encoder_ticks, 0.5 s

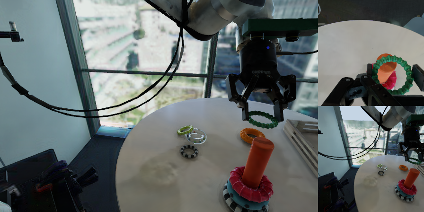R joints -8 38 -9 -75 -31 90 -54, 572 -319 236, -48 -48 -73, -71 71 0, 63. Camera 204 -434 436, 54 70 -47, 79 -62 -1
1951,2484,1942,1198,1695,3072,1430,63

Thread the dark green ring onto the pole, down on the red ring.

1926,2475,1936,1182,1716,3072,1442,23
